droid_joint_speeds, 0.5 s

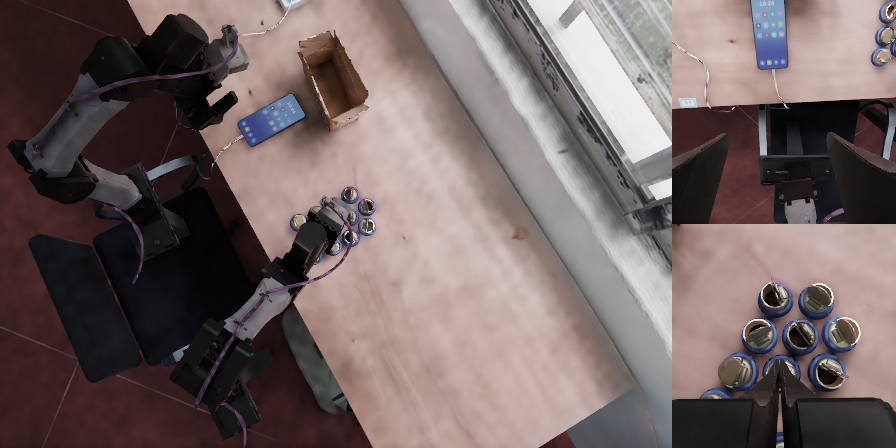R joints 29 102 48 21 0 0, 397 -7 64, 73 42 -53, 49 -87 0, 0. L joints 10 85 110 -87 4 9, 273 273 316, 48 1 -88, 0 -100 -1, 87. Camera 309 -191 1289, 7 14 -99, 89 -46 0

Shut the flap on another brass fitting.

[0.00, 0.04, 0.01, -0.18, -0.01, 0.20, 1.00, 0.00, 0.00, 0.00, 0.00, 0.00, 0.00, 0.00]
